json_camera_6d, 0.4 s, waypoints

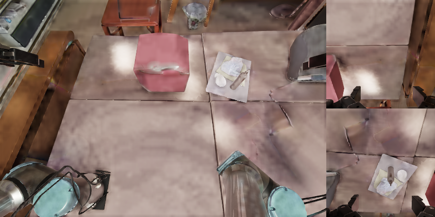R 460 -125 420, 6 -5 100, -100 3 6, 88. L -414 -138 441, 2 -7 100, -100 -3 2, 88. Camera 754, -2 -43 -90
{"right": {"position": [0.460, -0.125, 0.420], "rotation": [0.031, 0.998, 0.049, -0.998, 0.028, 0.058], "gripper": 0.088}, "left": {"position": [-0.414, -0.138, 0.441], "rotation": [-0.030, 0.997, 0.073, -0.999, -0.031, 0.021], "gripper": 0.088}}

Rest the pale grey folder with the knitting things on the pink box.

{"right": {"position": [0.539, -0.172, 0.574], "rotation": [0.486, 0.864, -0.134, -0.874, 0.481, -0.065], "gripper": 0.088}, "left": {"position": [-0.414, -0.138, 0.441], "rotation": [-0.030, 0.997, 0.073, -0.999, -0.031, 0.021], "gripper": 0.088}}
